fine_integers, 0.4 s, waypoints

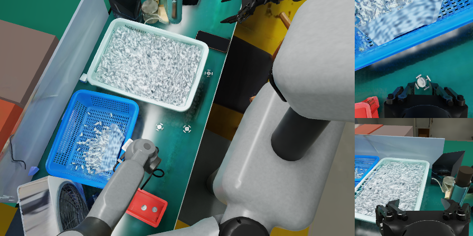R 300 -452 298, 75 31 -58, 38 -93 -1, 89. L 336 122 18, 14 -2 -99, -18 -98 0, 31. Camera 149 207 1109, 14 -27 -95, -89 -45 0
29955,-45228,29763,-25895,-5045,-13354,8940,33564,12226,1811,31121,-2786,2152,3104

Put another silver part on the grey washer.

29955,-45228,29763,-25895,-5045,-13354,8940,33563,11555,3459,31121,-2786,2152,4562
